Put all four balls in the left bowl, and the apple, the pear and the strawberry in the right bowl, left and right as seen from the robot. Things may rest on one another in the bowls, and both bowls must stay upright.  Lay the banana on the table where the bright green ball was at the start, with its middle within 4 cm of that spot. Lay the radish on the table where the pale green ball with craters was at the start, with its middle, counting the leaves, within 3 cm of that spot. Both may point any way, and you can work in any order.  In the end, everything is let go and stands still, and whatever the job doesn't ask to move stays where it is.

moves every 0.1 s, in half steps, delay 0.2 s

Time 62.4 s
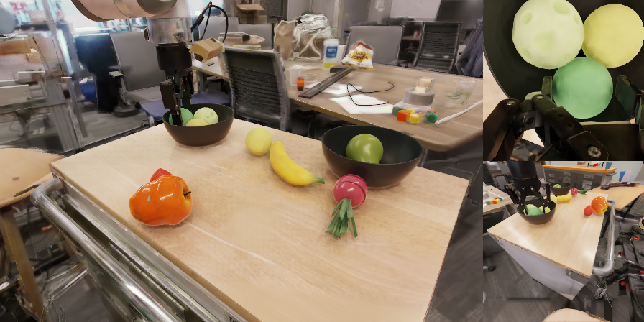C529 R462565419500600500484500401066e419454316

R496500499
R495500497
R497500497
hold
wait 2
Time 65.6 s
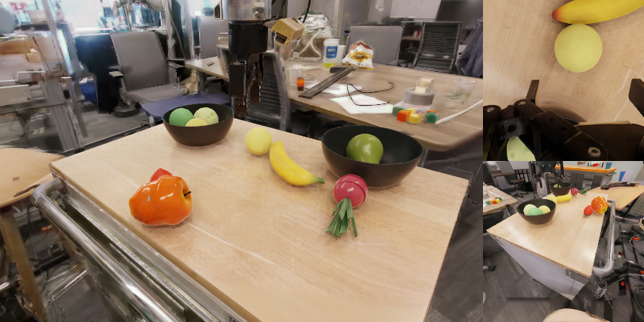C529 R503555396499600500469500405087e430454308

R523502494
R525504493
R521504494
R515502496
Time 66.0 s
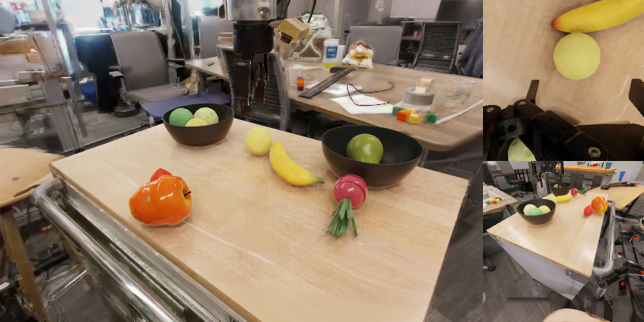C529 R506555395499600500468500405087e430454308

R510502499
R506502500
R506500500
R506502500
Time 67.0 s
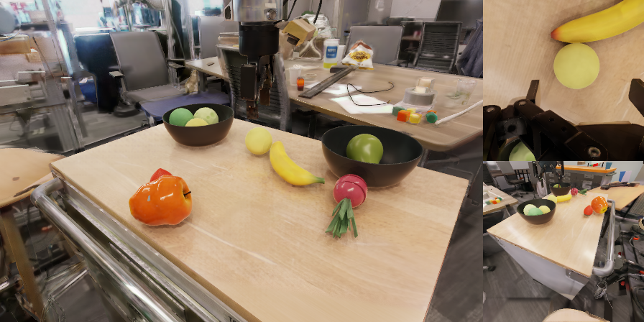C529 R508555394500600500467500405087e431455308

hold
hold
hold
hold
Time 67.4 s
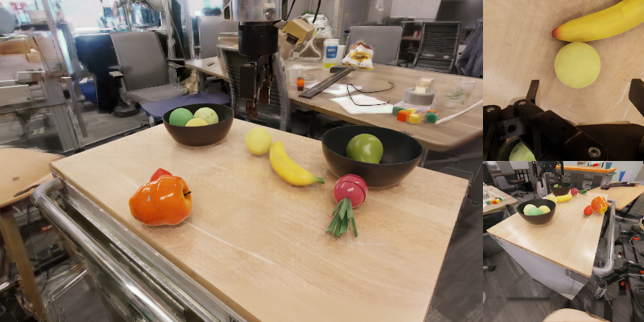C529 R508555395500600500468500405087e431455309

R499520498500502500500
R501542498
R501564498
R502578499
R502580499
R500576500
R500560500
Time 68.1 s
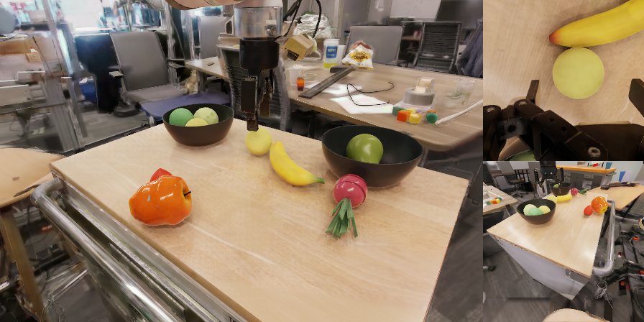C529 R508565394499600498468498405087e433458311

R500544500
R502530499
R502520499
R499512498503502497460
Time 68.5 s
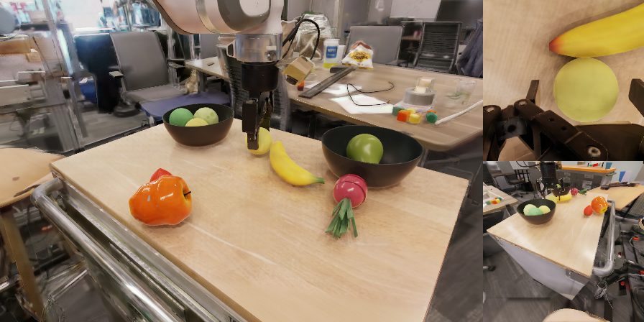C529 R508572394499600498468498405087e435461313

R499506498503502497460
R499504498503502497460
R499504498503502497460
R499504498503502497460
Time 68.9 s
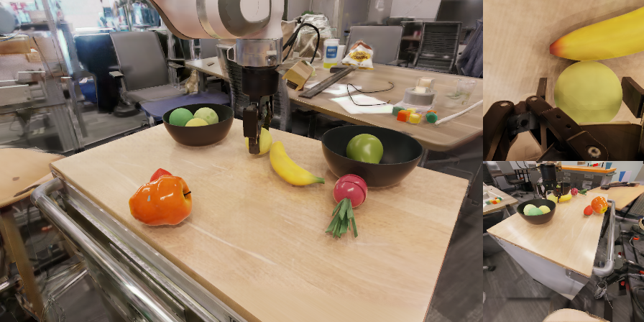C529 R508574394499600498468498405062e435461313

R499502496504502499460
R497500497502502499460
R497500497502502499460
R496500495500502500460
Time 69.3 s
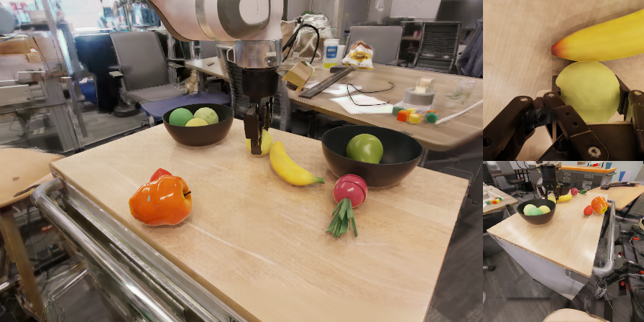C529 R508574395500600499468499405050e435461313

R497500497
R497500497
R497500497
R497500497
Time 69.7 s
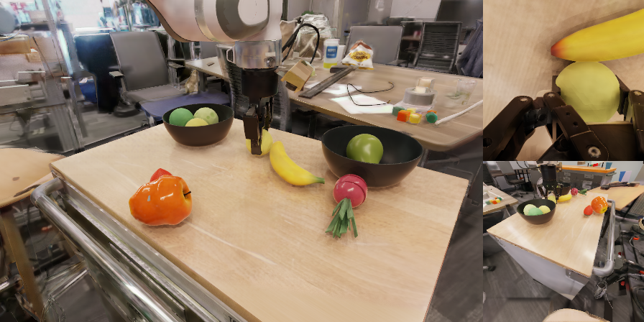C529 R508574395500600500467500406050e435461313

R495484497
R492468500
R487448504
R483434507
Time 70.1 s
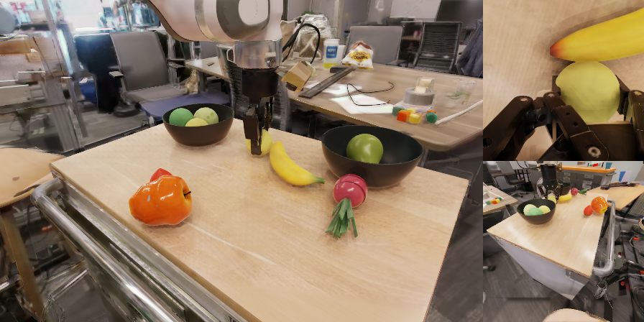C529 R508574395500600500466500406050e435460312

R480424510
R477424513
R482444511
R490466507
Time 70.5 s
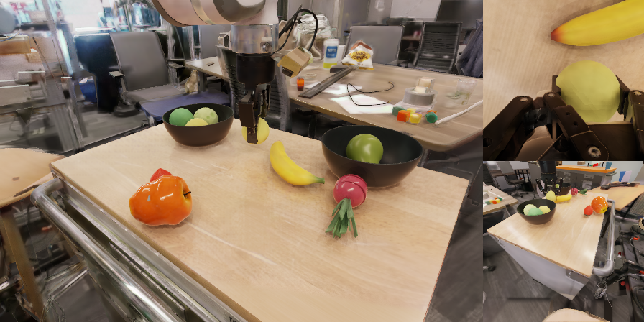C529 R505565396499600501466500406050e433457310

R497484503
R501492502
R501494502
R501494504
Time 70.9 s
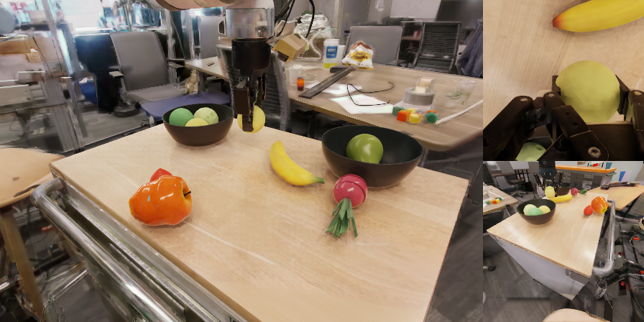C529 R504562396499600501466501406050e431456309

R501492504
R504492505
R505494505
R507496502
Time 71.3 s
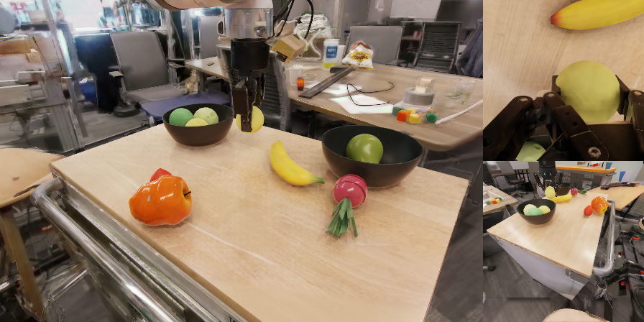C529 R503561396499600500467500406050e431456309

R506500500
R506502500
R504504501
R502504501
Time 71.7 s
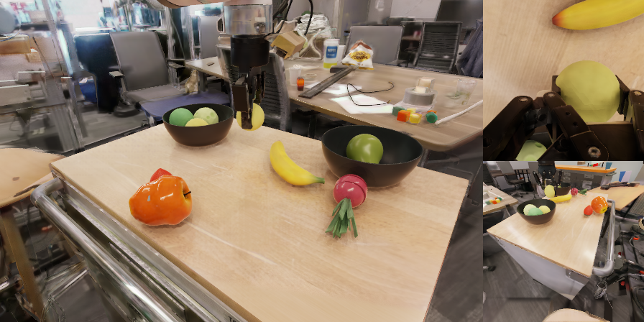C529 R504560396500600499467499406050e431456310

R501504502
R501504504
R501504504
R501502502
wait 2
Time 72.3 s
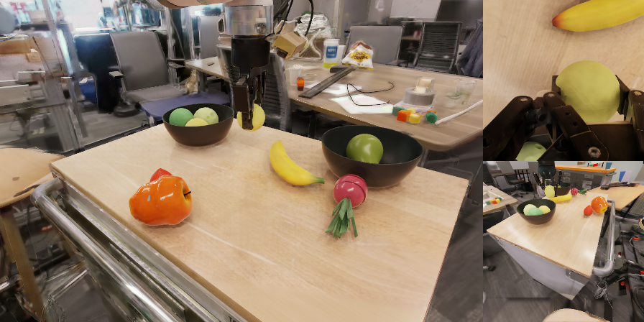C529 R504561397500600499467499406050e431456310

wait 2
R488482510
R478464519
R459454532
R443448543
R430450548
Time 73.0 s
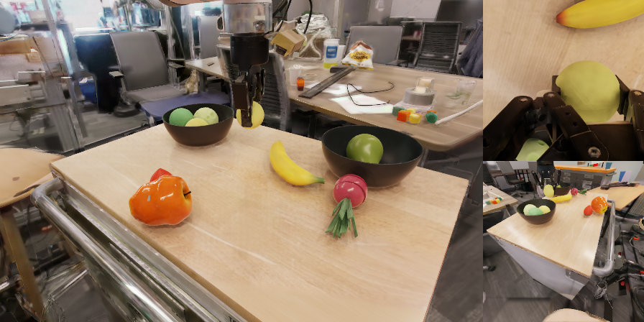C529 R503558399500600499467499406050e430456311

R427456549
R426474548
R429488545
R450496528
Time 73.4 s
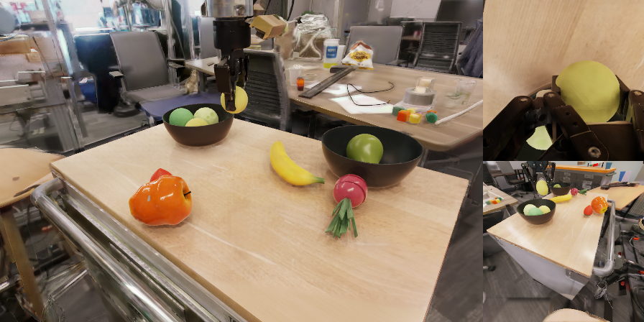C529 R492553408500600499467499406050e427455312

R466516518
R478532512
R484542509
R486540510
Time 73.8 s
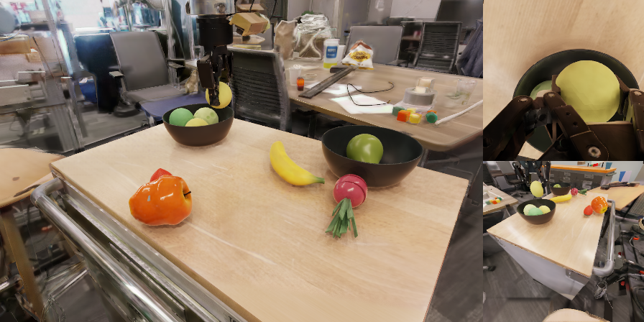C529 R486553412500600499467499406050e425456314

R490536509
R492530508
R493526506
R495524505
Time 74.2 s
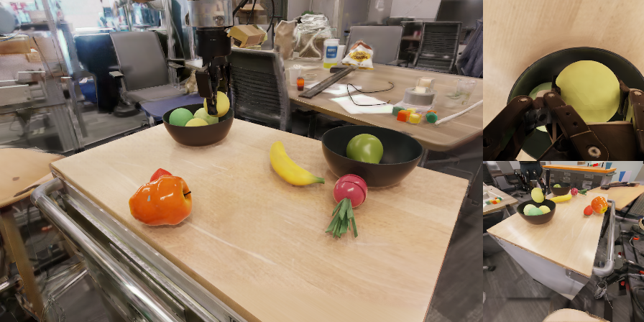C529 R485559413499600498467497406050e426457316

R495522504
R494522502
R492522502
R492518502
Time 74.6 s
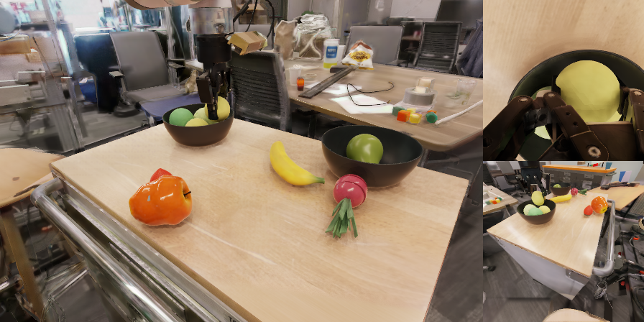C529 R485561413499600498467497406050e426458317

R494514502506500498515
R494508502506500498515
R494504500504500499515
R494504500504500499510
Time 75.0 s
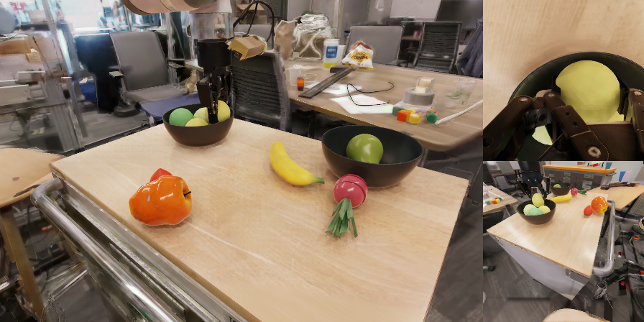C529 R485564414499600498467498406055e427459317

R494502500
R493502498
R495500495
R496496493
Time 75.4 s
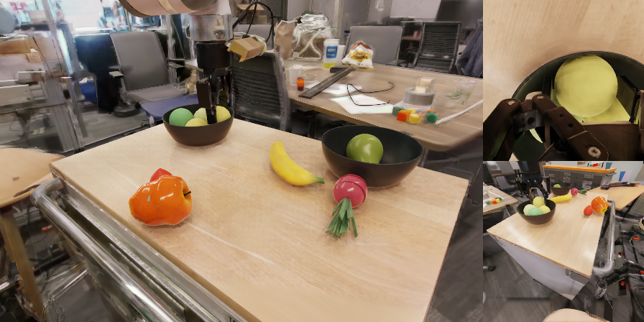C529 R484564414500600499467499406065e427459317

R498494492
R500492494
R501494496
hold
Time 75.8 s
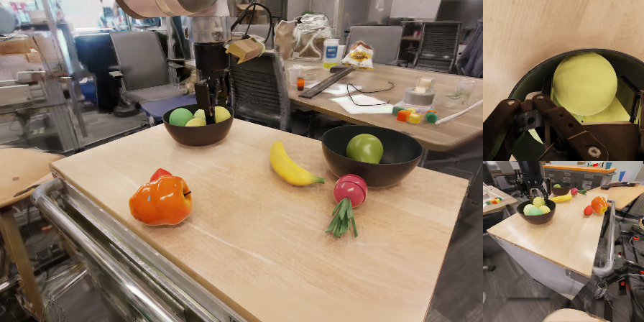C529 R484564414500600500467500406065e427458316

hold
hold
hold
hold
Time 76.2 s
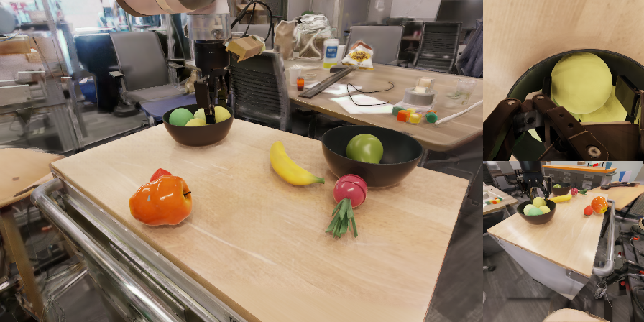C529 R484564413500600500467500406065e426457315

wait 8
R501478502
R500454500
R497432482
R492418463498498501500
R485424438
R479440417497494503500
R472462400497492503500
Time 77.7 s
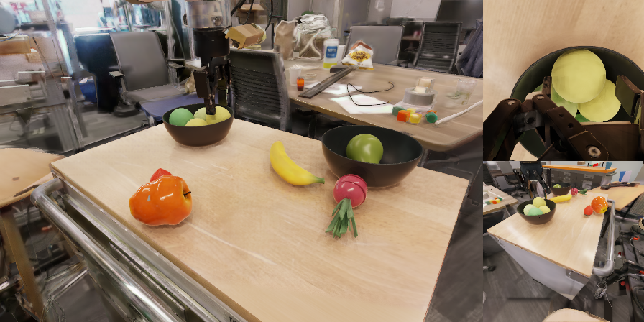C529 R485555412501600501466501406065e424454312

R469480390497492505500
R466490387499492504500
R466496391501492504500
R464498394503492503506
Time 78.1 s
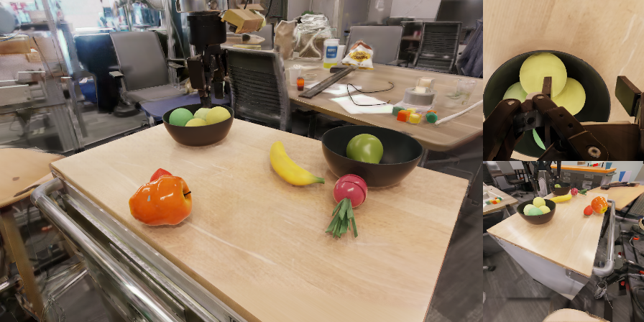C529 R483551401501600499468499405065e421448305

R465498396505492503506
R465498396505492503509
R465498396505492503500
R465496396505494503507
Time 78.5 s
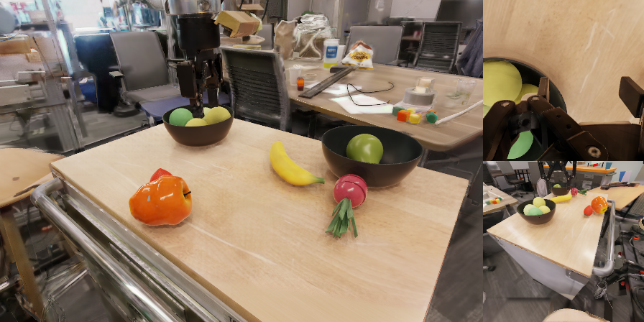C529 R481552385501600497471498404072e416441296

R465496398505494505500
R468496399507494504506
R468496399507494504500
R468498399507494504508
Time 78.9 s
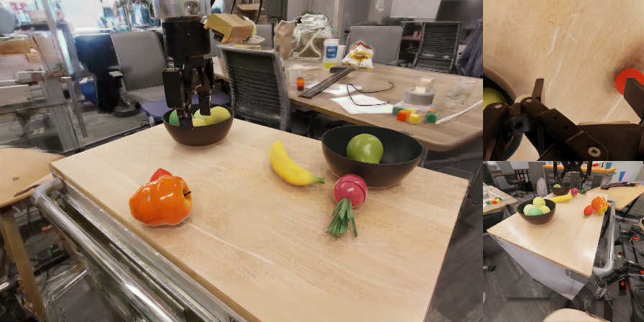C529 R478552371501600497473497404079e410437287

R468498401507494504500
R468496401507494504500
R470496407507494504500
R474494430507496504500
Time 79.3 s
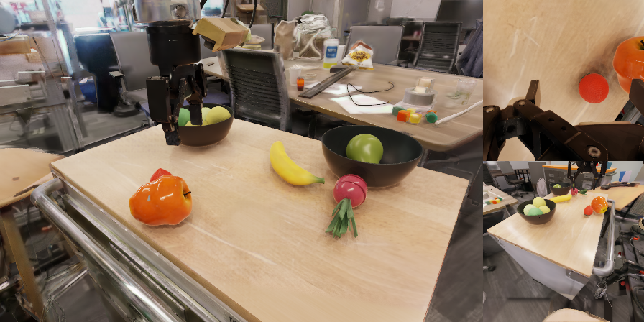C529 R475553357501600496476497403087e404435279

R475494440509496502500
R478496450509496502500
R479498454507496502500
R484498457507498504500
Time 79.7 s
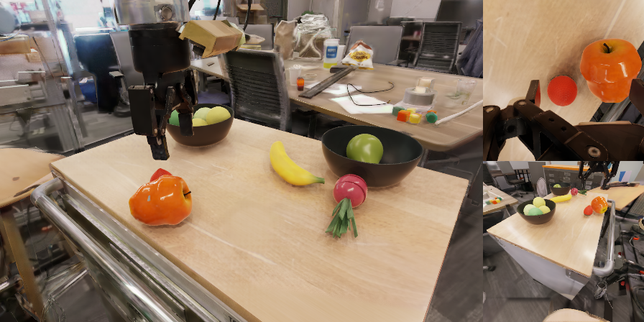C529 R473553348501600497477497403087e399433273

R487496466507498502500
R490496472507498502500
R489496474507498502500
R491496474507496502500
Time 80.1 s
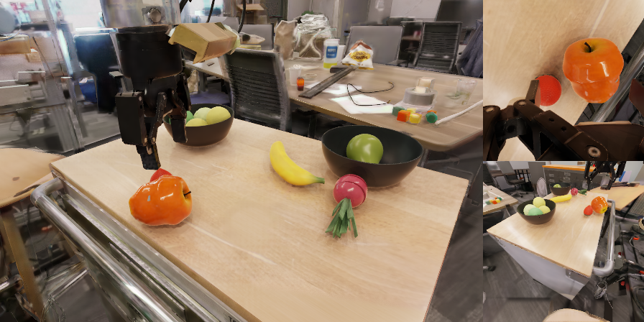C529 R472553343501600497478497403087e396433269

R491496474507496502500
R493496473507498502500
R492496479505498503500
R494496485505498503500
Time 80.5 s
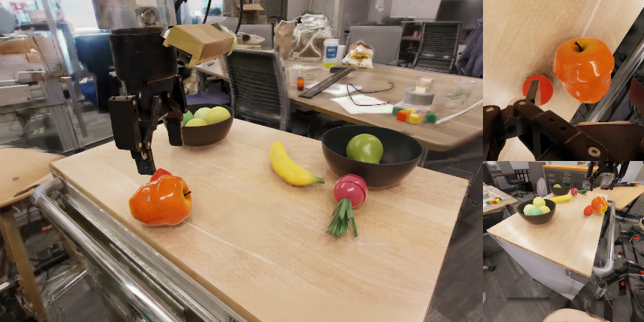C529 R471554340501600497478498402087e394433268

R495496491505498503500
R496496493505498503500
R496496493505498503500
R496496493505498503500
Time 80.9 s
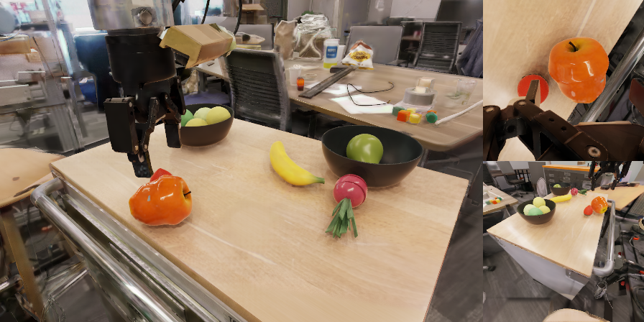C529 R471554339501600497478498402087e393433267

R496496495
R495496497
R496498501
hold
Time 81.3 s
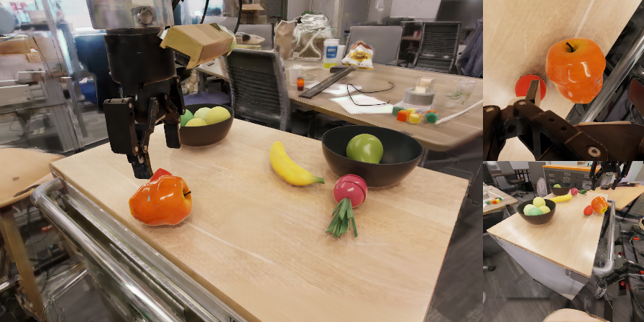C529 R471553338500600499479499402087e393433266

hold
hold
hold
R502522501500496500500
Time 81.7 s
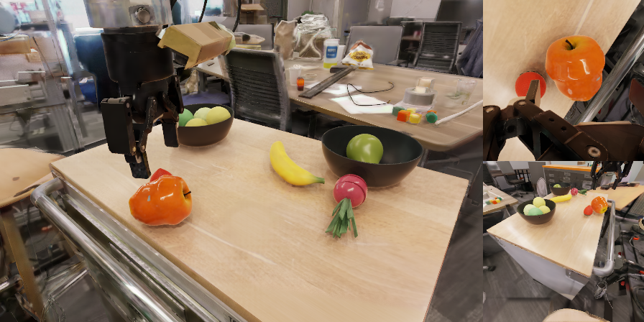C529 R470553338500600500479500402087e392433265

R504544501500490500500
R502566501500490500500
R504582501498492501500
R503584503
R505580505
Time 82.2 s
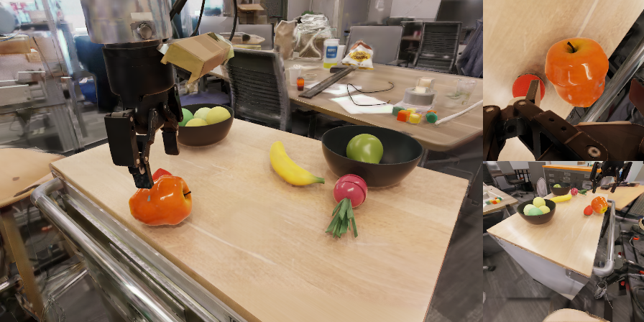C529 R470559338501600501483501401087e395433267

R505564505
R505552505
R505536505
R505528505
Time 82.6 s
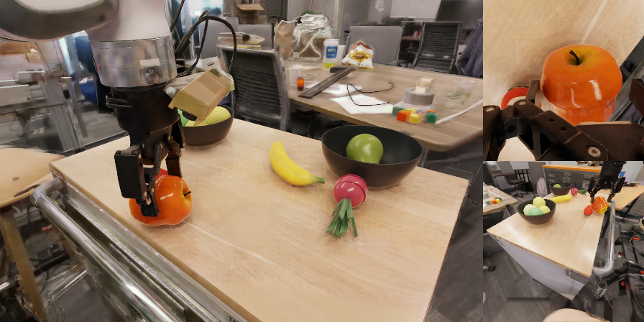C529 R470569337500600501484501401087e399433272

R505518505498498501460
R503512503498498501460
R503508503498498501460
R503508503498500501460
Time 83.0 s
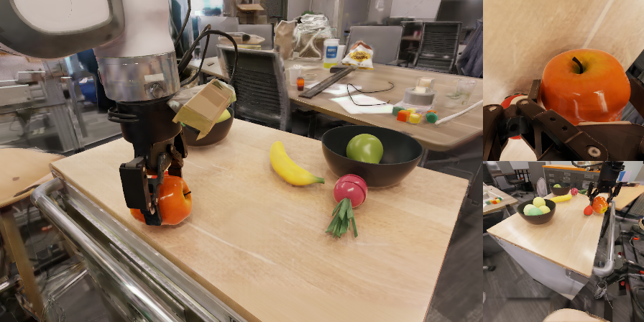C529 R470571338500600501484501401074e401434274

R501510504498500501460
R501510504498500501460
R501510504498500501460
R501510504
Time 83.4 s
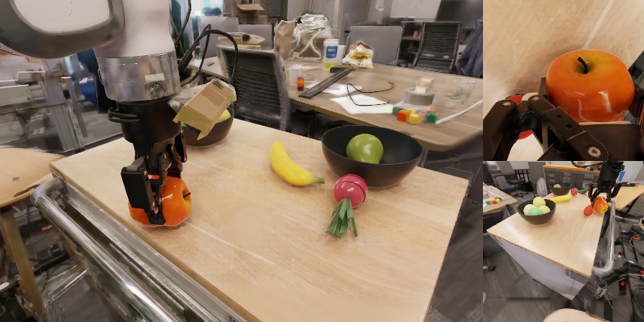C529 R470571338500600501484501401070e402434274

R501510504
R501508504
R501508504
R503490503
R503472503
R512452505499508502490
R519432507499518502490
R533424514499528504490
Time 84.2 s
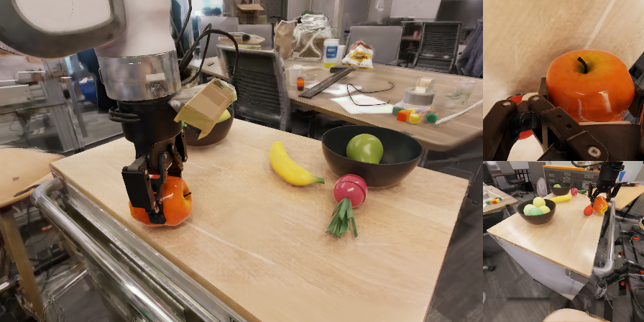C529 R471570338500600501484501401070e402434274

R542422517501534504490
R530438512501528504490
R516456506501518504490
R502472499499512504490
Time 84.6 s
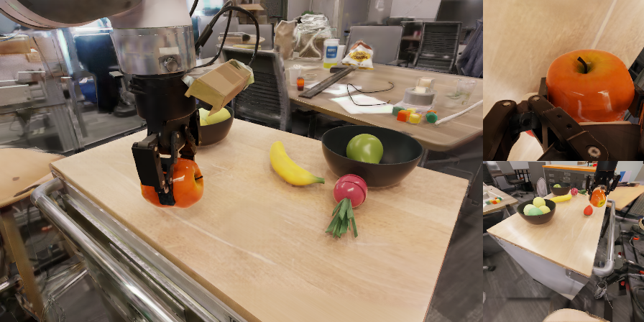C529 R476564340499600501474501404070e402434273

R496480499499508502490
R496482499499506502490
R496482499499506502490
R498482499
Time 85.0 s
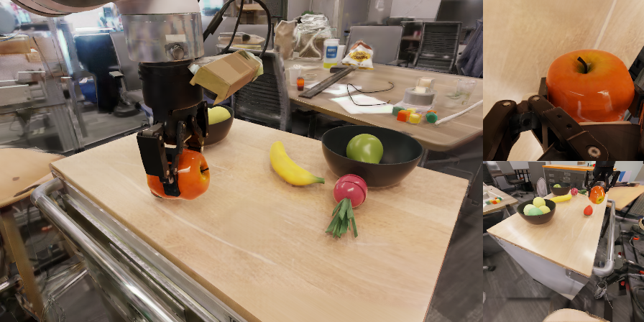C529 R478561341499600501470501405070e402434273

R498484499
R498488499
R498492499
R498496499
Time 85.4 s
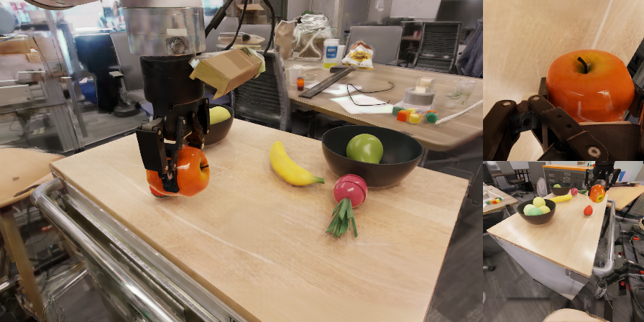C529 R478560341498600500467500406070e401434273

hold
R498502499
R497504497
R497504497
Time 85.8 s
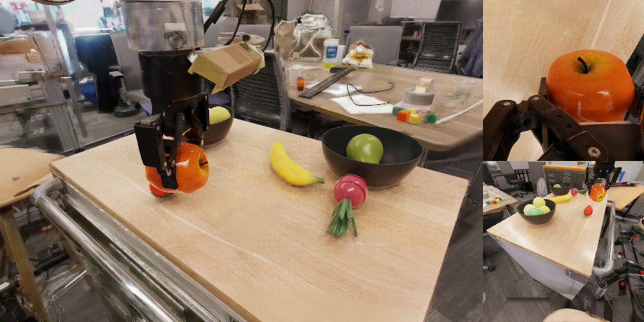C529 R478559341498600501467500406070e401434273

R497504497
R498504499
hold
hold
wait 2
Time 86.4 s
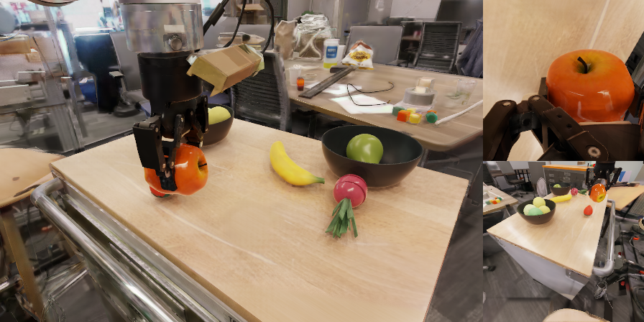C529 R477559340497600500467499406070e401434273

hold
R525496510502510499490
R548492518502522501490
R574486527503534503490
R593488534502540506490
R601492536498542509490
R604498538496542509490
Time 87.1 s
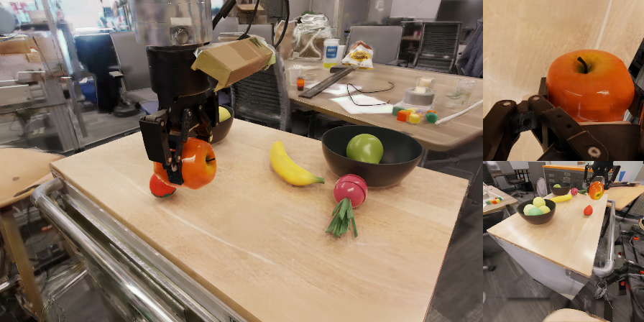C529 R483556342498600504455503411070e403434274

R606500539496542509490
R607500541496542509490
R606500539497544511490
R606500539497544511490
